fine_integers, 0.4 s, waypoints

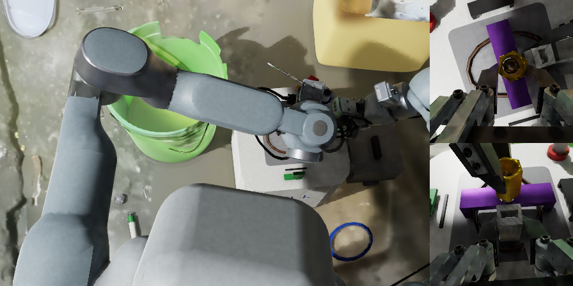R 454 -133 272, -19 74 -65, 97 25 0, 22. L 441 -99 300, 33 0 -94, -4 -100 -1, 26. Camera -5 9 1450, 32 5 -95, 16 -99 0
45370,-13336,27215,-14555,-18724,-6771,2201,44141,-9909,30029,-30926,578,-5288,2569

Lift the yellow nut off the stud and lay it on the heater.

45339,-13353,27172,-14561,-18727,-6772,0,44465,-10013,33383,-30941,547,-5317,0
